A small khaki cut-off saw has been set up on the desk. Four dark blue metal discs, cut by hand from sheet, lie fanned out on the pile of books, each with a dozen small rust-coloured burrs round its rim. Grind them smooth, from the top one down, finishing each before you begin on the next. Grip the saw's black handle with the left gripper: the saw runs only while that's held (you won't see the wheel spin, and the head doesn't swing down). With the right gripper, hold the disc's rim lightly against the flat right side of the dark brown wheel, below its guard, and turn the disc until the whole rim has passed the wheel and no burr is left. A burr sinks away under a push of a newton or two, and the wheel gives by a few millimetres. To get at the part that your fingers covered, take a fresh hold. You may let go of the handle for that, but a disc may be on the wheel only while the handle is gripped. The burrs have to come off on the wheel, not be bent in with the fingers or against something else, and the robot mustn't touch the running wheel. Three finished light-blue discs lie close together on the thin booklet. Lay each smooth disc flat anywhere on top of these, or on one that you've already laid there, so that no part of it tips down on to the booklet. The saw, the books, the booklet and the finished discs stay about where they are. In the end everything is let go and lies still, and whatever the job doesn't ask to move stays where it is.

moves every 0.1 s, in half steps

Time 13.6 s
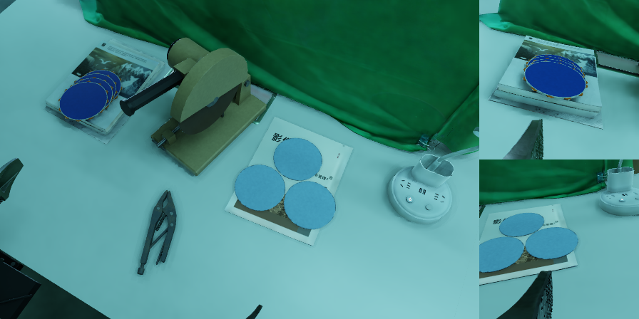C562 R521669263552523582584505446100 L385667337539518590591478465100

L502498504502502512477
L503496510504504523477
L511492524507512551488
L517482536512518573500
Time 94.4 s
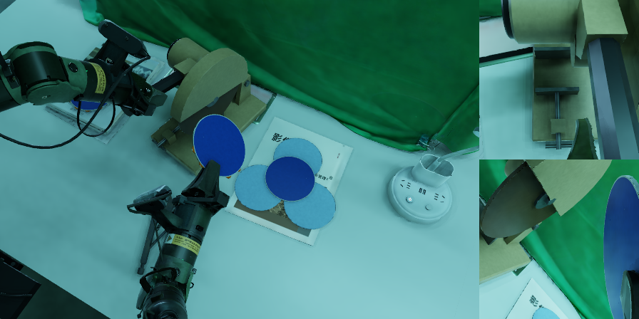C562 R490654327523502597565425487003 L460640357544575550576499435049

R444466373518440545498 L477416428478488476500
R456484403509454534498 L500430409457478462500
R468498429504468523498 L521444393438474454500
R483508464500484512498 L535476376421468459477
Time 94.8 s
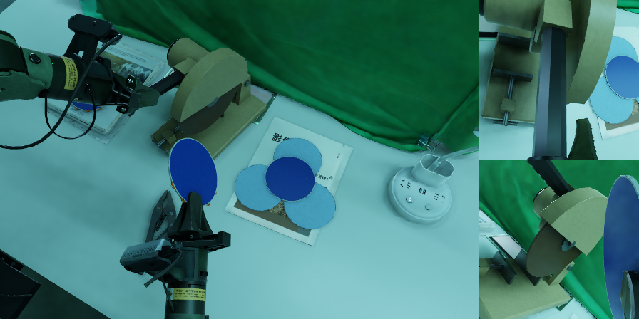C562 R483649311499495600579439498003 L462628344555573540580470448044

R491512484496492505498 L542498368408466466477
R495512496 L537520368407466480487
R497512499 L535538372409470492500
R499514498 L533552398430478502500
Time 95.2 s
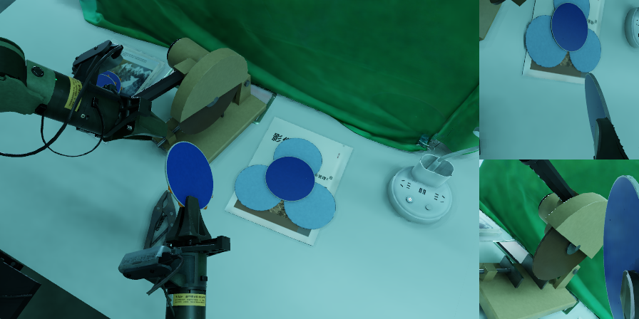C562 R482648310496495600580441500003 L470628325561578515580441486026

R500516500 L532556421448486505500
R500514500 L531558453471494505500
R500508500 L531560474484498504500
R500506500 L526548486493500504500
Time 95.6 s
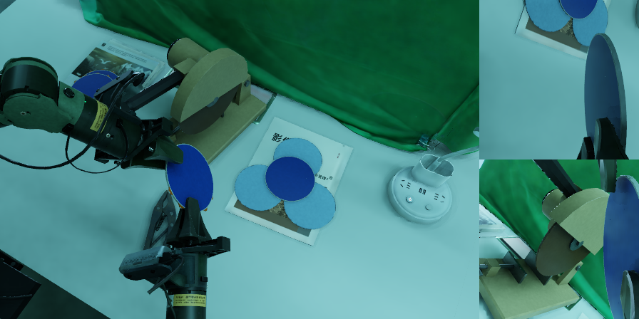C562 R482650310496497600580441501003 L475636319559581506581441500026

R500504500 L518538488
L509522488
L502514487
L499510489496502502474
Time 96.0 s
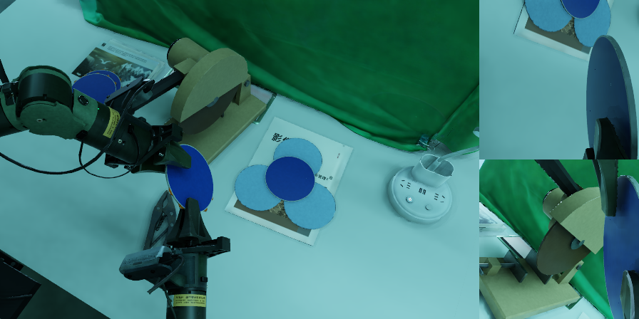C562 R482650310496497600580441501003 L477639319559581506581441500019

L497508490496502502474
L497508490496502502488
R496502500 L499504489
L499502489
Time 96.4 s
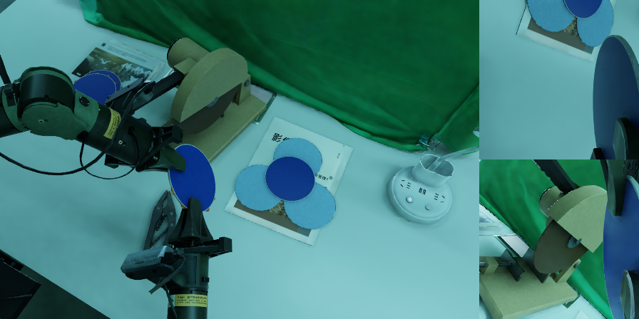C562 R483650310497497600580441501003 L477640319558581505581442499003

L499502489
R498500501500500500524 L500502491
R498500501502500499524 L500500491
R498498501502500499515 L499498494
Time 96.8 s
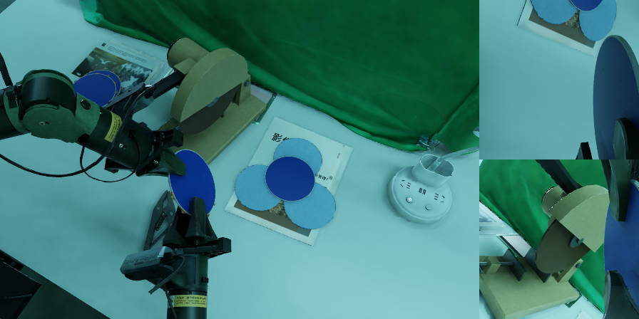C562 R483650310497497600580441501024 L477641317558582503582442501003

L499496503
L499496507
L499496507
L498496505
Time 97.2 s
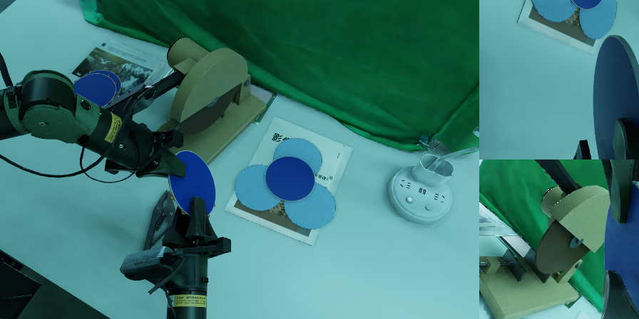C562 R483650310497497600580440501025 L477641317558582503582442502003

R500500491 L498496505
R498500480 L498498505
R501502461 L498498505
R507504442 L500498504
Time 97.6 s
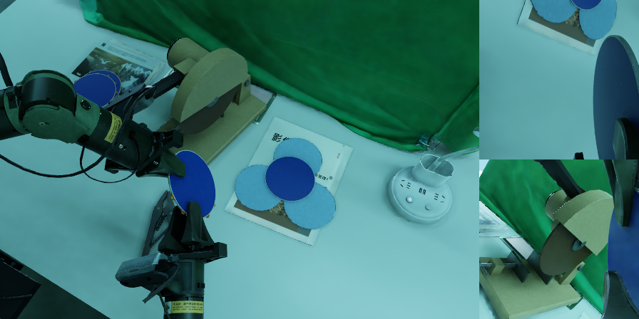C562 R481650306495496600580440502025 L477641317558582503582442501003

R511504444 L499498503512514500498
R512506455 L499498503522526499498
R511504474 L502496504546558500498
R510502485 L502496504563582502498
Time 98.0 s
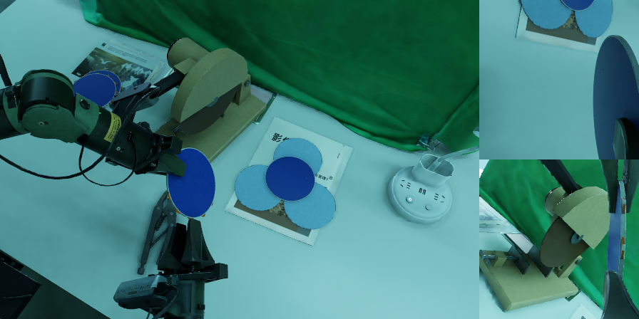C562 R482650300496496600580440501025 L477641318558581504579444475003

R507502492 L503496501579602503498
R506502494 L503496501586612503498
R506504494 L504496500589616504498
R508504493 L504496498589616504498
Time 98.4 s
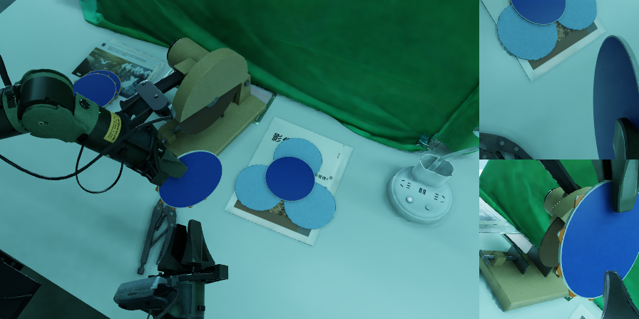C562 R482650300496496600580440501025 L477641318560580504543472414003

R506502494 L504498498589616504498
R504500498 L503500496589618504498
L502500495589618504498
L502500495589616504498
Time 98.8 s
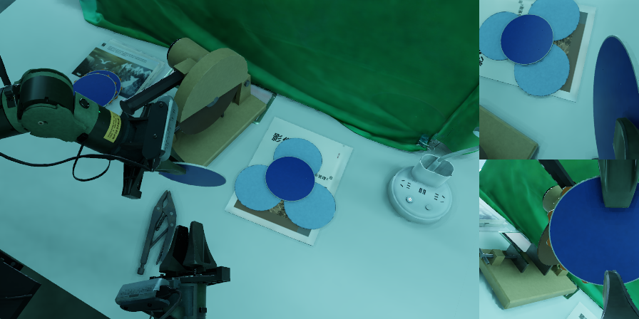C562 R482650299497496600580440500025 L476641319561579503478521405003

L501500493589616504498
L501502493589616504498
L501502493584612504498
L500502491582610503498
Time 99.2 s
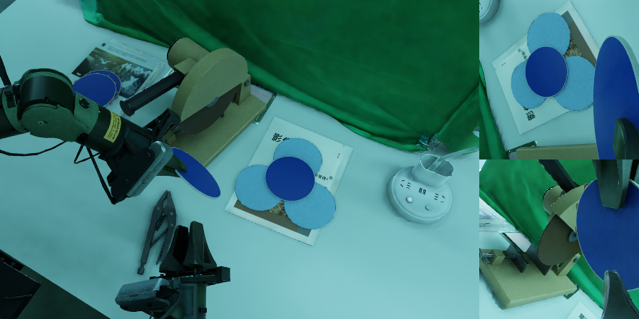C562 R483650299497496600580440500025 L477641319561579501429556458003

L499502494564586504498
L499502494547564502498
L500502496523534501498
L500502496510514501498
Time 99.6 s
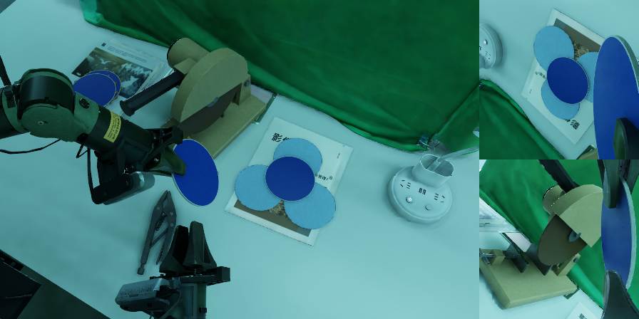C562 R483650299497496600580440500025 L477640319561579501421561500003

L500502496
L500502496
L500502496
L502502495
L500502496
L500502496
L500502496
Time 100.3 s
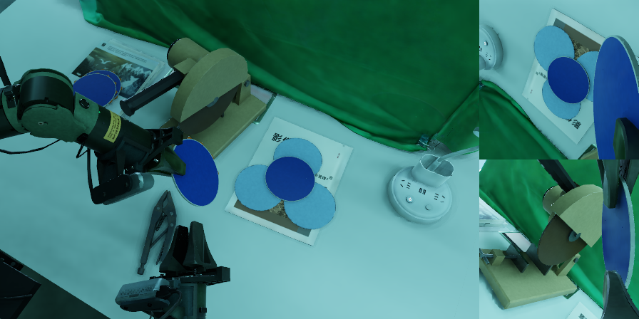C562 R483650299497496600580440500025 L477640319561579501421561501003

hold
hold
hold
hold
R502498508
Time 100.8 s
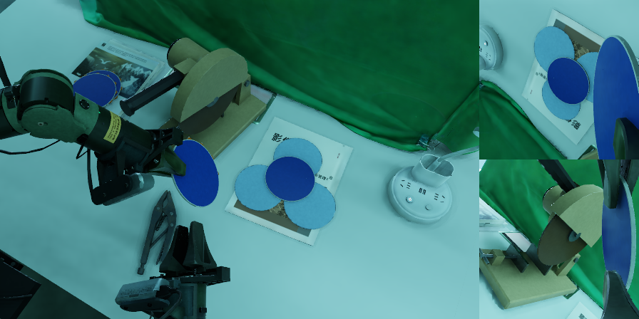C562 R483650299497496600580440500025 L477640319561579501421561501003

R504496516
R506494536501500497500
R504494553500498496500
R503496560
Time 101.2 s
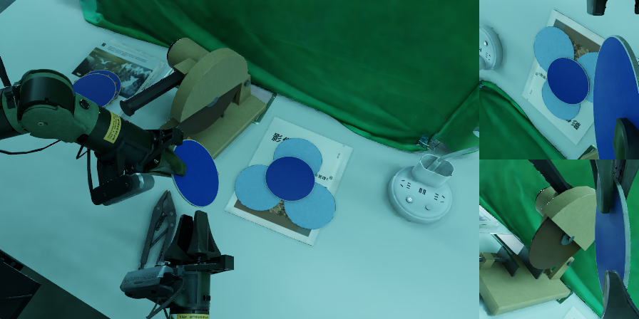C562 R484649305498495600579438499025 L477641319561579501420561501003

R502502563
R499502548
R498502538
R498502522
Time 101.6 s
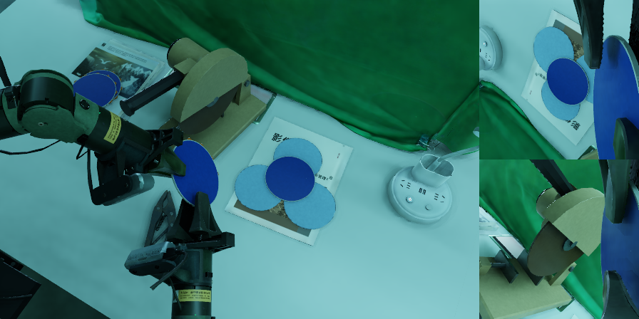C562 R484649311496496600578438500025 L477641319561580500420561501003

R500502513
R499504507498500501475
R501504506498500501475
R501504506498500501489
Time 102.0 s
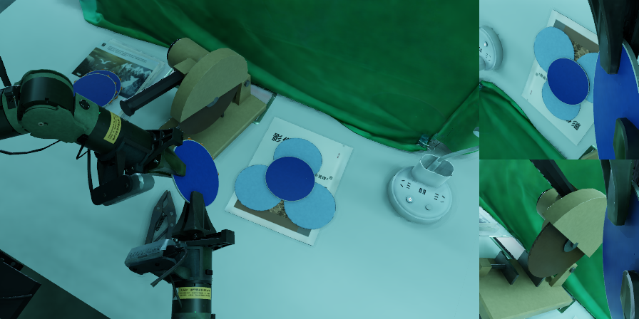C562 R484649312496496600578438500003 L477641319561579500421561501003

R501502506
R501502506
R502502504
L501500497498500501524
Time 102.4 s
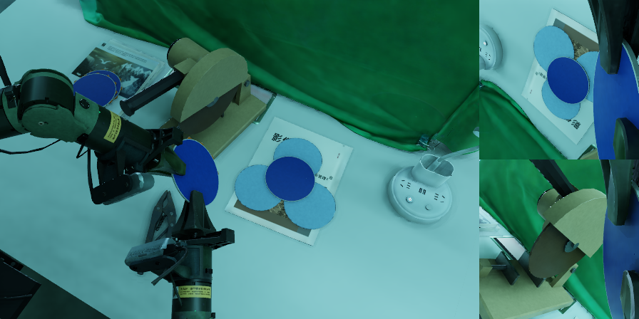C562 R484649313496496600579438501003 L477641319561579501421561501006

L501500497498500501524
L501500497500500500516
R500492500 L501500502
R500490500
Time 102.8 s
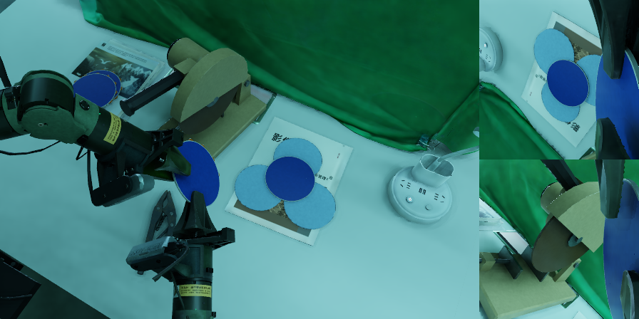C562 R484651313496498600578438502003 L477641319561579500421561500025

R499490498 L500500504
R499492498 L500500504
R499492498 L493492504
R499492498 L489484504
R499494498 L474468507497494499500
R500496500 L463454511496488500500
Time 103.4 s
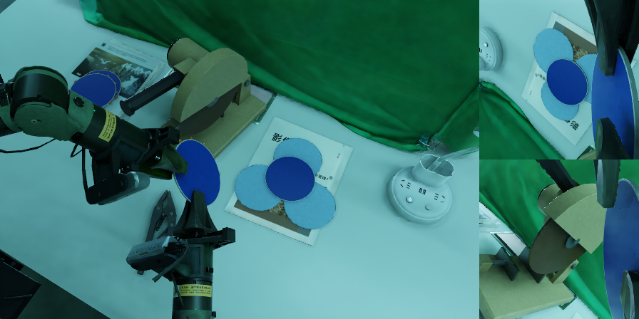C562 R484650313497497600578438501003 L475638319561580500420561499025

L457456530483462498527
L459464545474438498527
R502500508499502510498 L464480568462410493514
R505500518499506519498 L470490583454392491500
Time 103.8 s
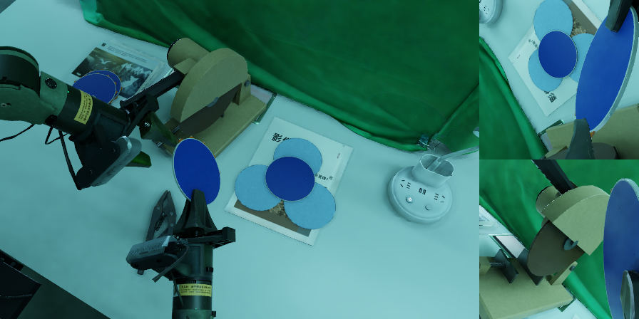C562 R485649314497496600579439500003 L469632325561579509429559463051

R516502542498514542498 L469496590449382482500
R526510561497520561498 L468498592449378478500
R534514575500526580498 L466498589450378470500
R538520582504530591498 L470496587452380467500
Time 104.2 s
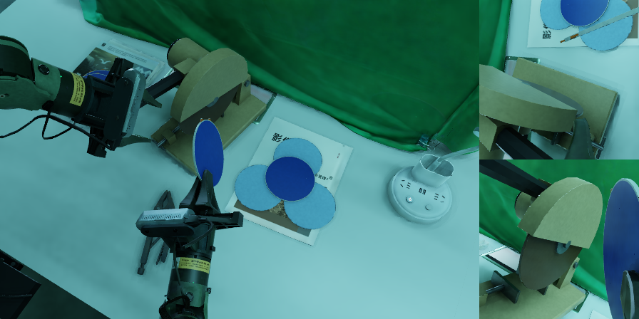C562 R488650324511498599594469489003 L463632337556578527479546414051

R537524580509532595498 L470502583454382461500
R536530578511534596498 L471506580455384459500
R534536570518534595498 L472518574456388458500
R531540565521536593498 L477524570459394458500
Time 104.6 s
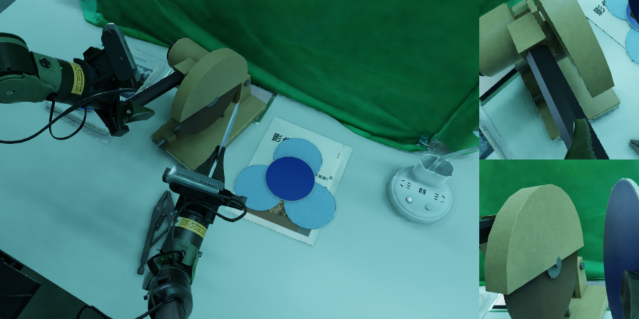C562 R493653336529501596595515471003 L459634347550577541538523411051

R528544560526536593498 L490536560470416466500
R524548557529536591498 L501548556478434473500
R521552550533538589498 L516556550487462484500
R519556547535538586498 L524558544493482492500
